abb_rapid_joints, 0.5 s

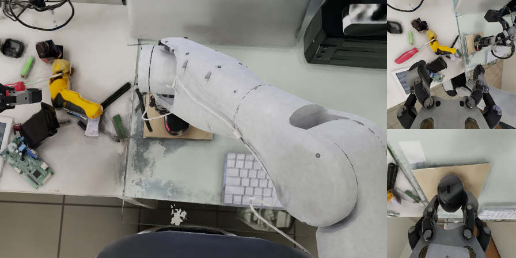R joints -151 106 124 -66 94 41 38, 427 42 33, 0 0 -100, -3 -100 0, 58. L joints 88 -11 -102 -112 -17 8 -65, 407 322 198, 40 -47 -79, -22 -88 41, 101. Camera 196 -6 915, 22 1 -98, 6 -100 0
T_ROB_R: MoveAbsJ [-151.0,106.2,124.3,-65.9,93.8,40.7,38.1], vmax, fine, tool0;
T_ROB_R: g_MoveTo 57.5;
T_ROB_L: MoveAbsJ [87.6,-11.2,-102.1,-112.1,-17.2,7.9,-65.3], vmax, fine, tool0;
T_ROB_L: g_MoveTo 101.2;

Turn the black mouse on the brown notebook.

T_ROB_R: MoveAbsJ [-152.7,106.6,123.5,-64.7,93.4,39.9,38.1], vmax, fine, tool0;
T_ROB_R: g_MoveTo 17.2;
T_ROB_L: g_MoveTo 100.1;
